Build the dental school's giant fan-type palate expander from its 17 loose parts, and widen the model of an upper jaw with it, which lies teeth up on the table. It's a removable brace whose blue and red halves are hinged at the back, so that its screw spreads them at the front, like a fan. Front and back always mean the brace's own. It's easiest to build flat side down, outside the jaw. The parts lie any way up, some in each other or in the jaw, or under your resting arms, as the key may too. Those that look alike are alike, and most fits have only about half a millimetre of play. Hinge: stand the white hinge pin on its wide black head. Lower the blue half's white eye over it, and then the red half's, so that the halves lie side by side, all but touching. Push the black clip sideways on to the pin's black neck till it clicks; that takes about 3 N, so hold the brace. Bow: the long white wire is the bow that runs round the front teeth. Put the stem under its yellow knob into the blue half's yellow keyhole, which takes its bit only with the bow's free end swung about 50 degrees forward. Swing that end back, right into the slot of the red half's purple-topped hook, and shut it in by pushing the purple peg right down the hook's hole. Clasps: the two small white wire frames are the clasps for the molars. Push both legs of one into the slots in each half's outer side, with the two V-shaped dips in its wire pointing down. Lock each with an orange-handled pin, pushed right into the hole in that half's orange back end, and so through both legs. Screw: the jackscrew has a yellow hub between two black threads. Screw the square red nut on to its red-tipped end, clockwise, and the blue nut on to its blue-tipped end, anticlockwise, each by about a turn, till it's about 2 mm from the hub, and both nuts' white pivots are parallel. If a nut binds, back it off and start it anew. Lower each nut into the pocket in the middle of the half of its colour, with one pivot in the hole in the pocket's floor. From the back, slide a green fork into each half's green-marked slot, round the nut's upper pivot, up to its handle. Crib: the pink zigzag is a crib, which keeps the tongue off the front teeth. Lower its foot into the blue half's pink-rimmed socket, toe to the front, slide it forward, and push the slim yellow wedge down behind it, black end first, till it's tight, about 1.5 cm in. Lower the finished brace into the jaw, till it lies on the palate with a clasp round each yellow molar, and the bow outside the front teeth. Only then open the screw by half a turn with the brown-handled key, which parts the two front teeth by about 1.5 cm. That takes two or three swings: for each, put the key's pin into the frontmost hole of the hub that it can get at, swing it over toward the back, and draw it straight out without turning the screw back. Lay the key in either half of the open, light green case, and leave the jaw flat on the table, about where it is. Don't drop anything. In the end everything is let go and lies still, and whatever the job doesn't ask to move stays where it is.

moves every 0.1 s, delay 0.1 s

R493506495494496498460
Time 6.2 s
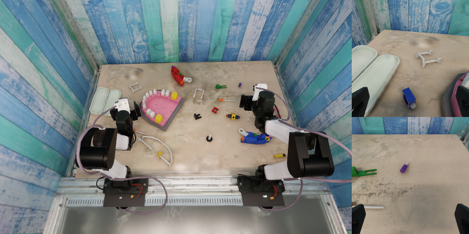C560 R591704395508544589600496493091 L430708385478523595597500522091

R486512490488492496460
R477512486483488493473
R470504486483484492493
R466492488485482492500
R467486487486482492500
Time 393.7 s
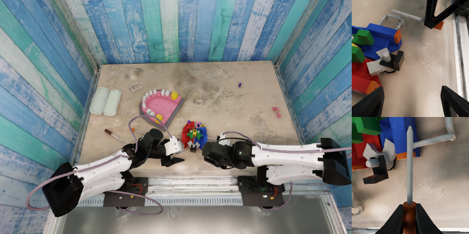C560 R531719316468588534587542475012 L503715321582556514518498402059

R480492489508491513500 L501498501
R480487497508494513500
R481488501507496512500
R482490503507497511500
R483492502506497510500
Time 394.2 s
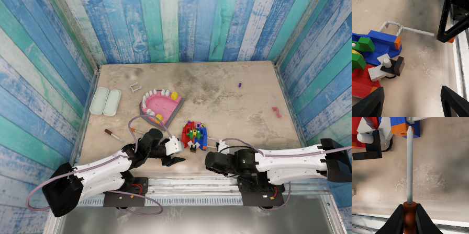C560 R530722312463587532588544482012 L503714321583554513517499401059

R484493502506497509500
R483492502506497509500
R483493502506497509500
R484494502505497509500
R484492503505498509500
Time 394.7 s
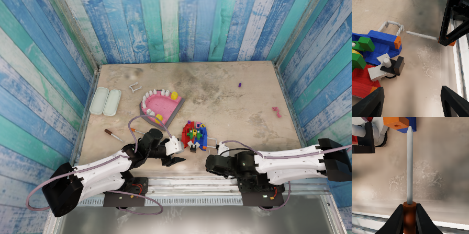C560 R531725311462587532588544484012 L503714321583554513517499401059

R483489504505498509500
R482487504505498510500
R482487504505498509500
R482487504505498509500
R483487504505499509500
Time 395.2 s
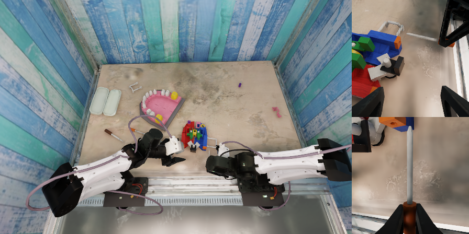C560 R531726310462587532588545485012 L503714321583554513517499401059

R484488504504499508500
R487490504503500507500
R491492503502500505500
R494494502501500504500
R497496501
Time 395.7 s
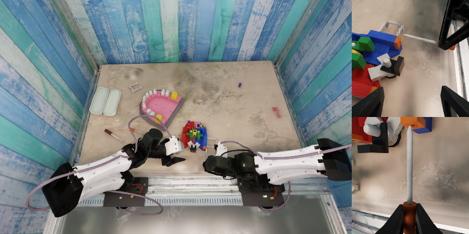C560 R527723311456583535586550488012 L503714321583554514517499401059

R499498500
hold
hold
hold
R498505501500500500500
R496508501500500501500
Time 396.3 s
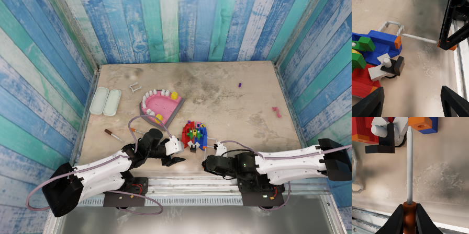C560 R526723312454582535584552488012 L503714321583554514517499401059

R496508501
R498511501
R500512501
R502514501500500497500
R502514500499500497500
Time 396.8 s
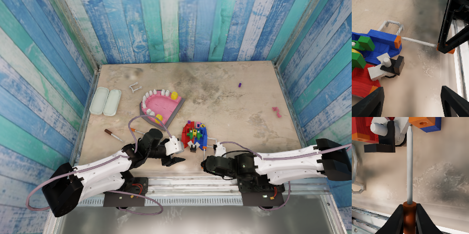C560 R526725312453581535583554489012 L503714321583555513517499401059

R502512500499500497500
R502510500
R501508500
R501507500
R502507500
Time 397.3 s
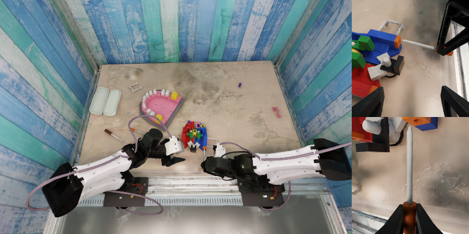C560 R526726312453581535584554489012 L503714321583555513517499401059

R502507500
R502507500
R502506500
R502504500
hold
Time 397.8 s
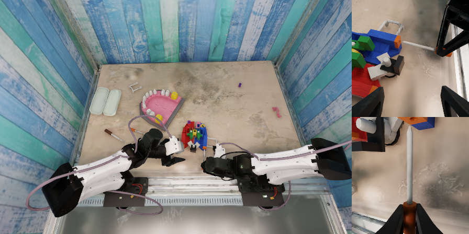C560 R526728312455582535585552489012 L503714321583555513517499401059

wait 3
R500501499
R500502500
R499503500
R499503501
hold
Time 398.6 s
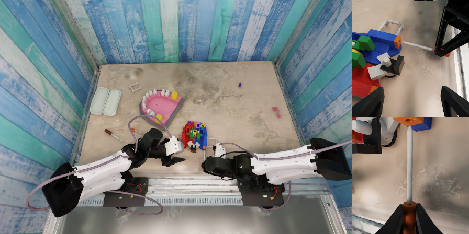C560 R526729312455582535585551488012 L503714321583555513517499401059

hold
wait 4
R500499500
R501499501
hold
R501499502
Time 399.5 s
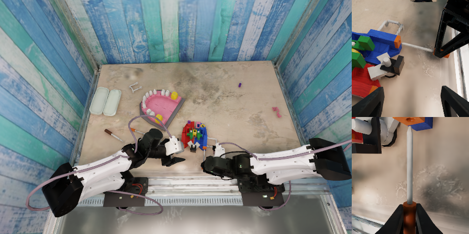C560 R526729312455582535585552488012 L503714321583555513517499401059

R501499503
R501498504
R501498505
R500498505
R500498506
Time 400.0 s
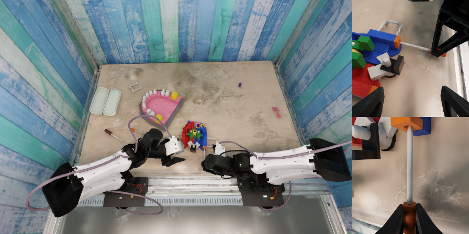C560 R527729314455583534585551488012 L503714321583555513517499401059

R501498506
R501499506
R502499506
R502499507
R502499507
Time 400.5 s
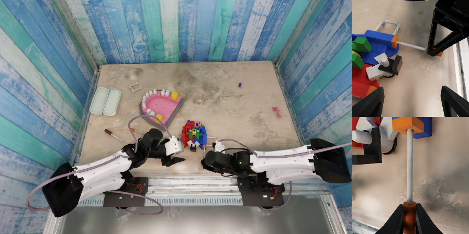C560 R526729316455582534585552488012 L503714321583555513517499401059

R502499507
R502499506
R502499505
R502500503
hold
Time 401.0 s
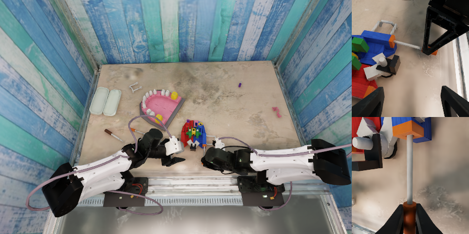C560 R527728318455582534585552488012 L503714321583555513517499401059

hold
hold
L501500506497496504492
L501500513493492507492
L505495524489487511484
L511486533488484512484
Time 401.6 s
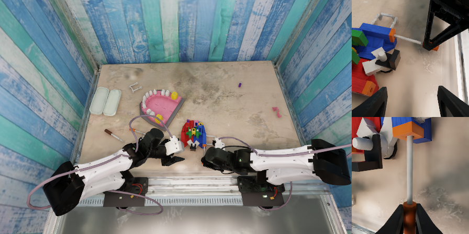C560 R527729318455582534585552488012 L503716322578561513521494402047

L515482539489483512484
L514485539488482513484
L512491538487481515484
L511494537487481515484
L510497538488481516486
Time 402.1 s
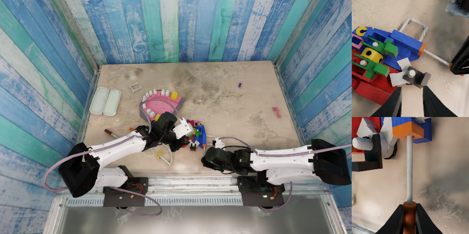C560 R527729318454582534585552489012 L510710338565574518541485410016

L508500538489480517489
L507505538489480517492
L506507537490480517500
L505511537490480518500
L504514536490480518500
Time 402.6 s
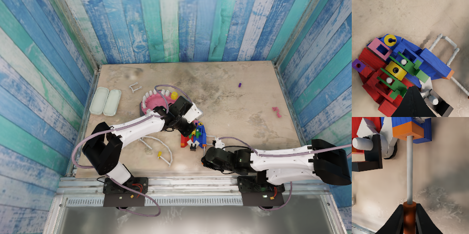C560 R527729318454582534585552488012 L517711354545587519563484424000

L504516536491480518500
L502518533491481519500
L498514522493485515500
L498514518495488512500
L497514515496490511500
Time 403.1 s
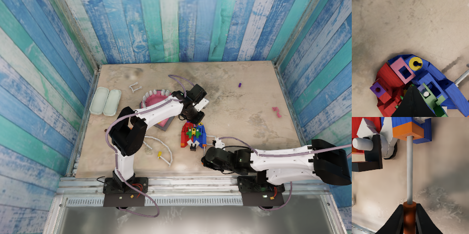C560 R527729318454582534585552488012 L520715365530594518576488437000

L502513519497491509500
L502513518498492508500
L498511512498493508500
L497511508498495506500
L498512505499496505500
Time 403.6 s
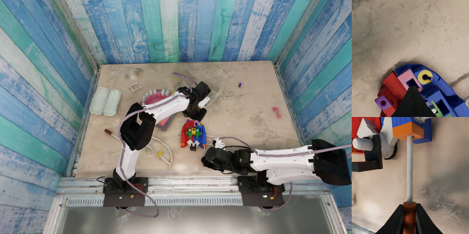C560 R527728318454582534585552488012 L522718370524595518581490442000

L498514505499497505500
L499515505499497505500
L500516506499498504500
L501515506500498503500
L502511506501498503500
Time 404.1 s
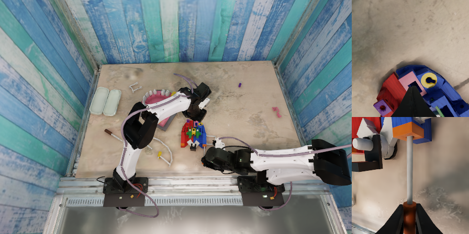C560 R527728318454582534585552488012 L521721370521596516582491443000

L502508507501498502500
L502508507501498502500
L502508506
L502507506
L502507507
L502505506
L502501505
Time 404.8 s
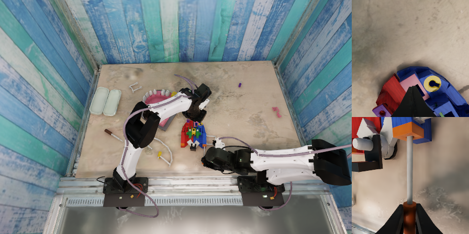C560 R527728318454582534585552488012 L521724371519597516582493444000

L502497504
L502497502
L501498501
hold
hold
